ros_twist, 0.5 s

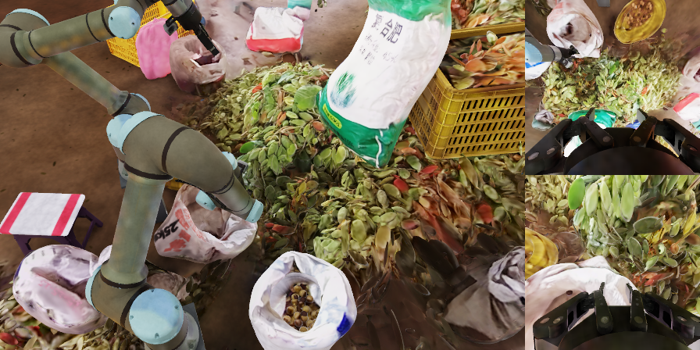R 362 132 235, 21 20 -96, 66 -75 -1, 45. L 378 412 749, 49 1 -87, 0 100 1, 88. Camera 135 -687 1368, 24 60 -76, 93 -36 1

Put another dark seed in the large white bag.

right_twist: {linear: {x: -0.215, y: 0.140, z: -0.132}, angular: {x: 0.10, y: -0.09, z: 0.57}}
right_gripper: {position: 0.044}
left_twist: {linear: {x: 0.000, y: 0.000, z: 0.000}, angular: {x: 0.00, y: 0.00, z: 0.00}}
left_gripper: {position: 0.088}
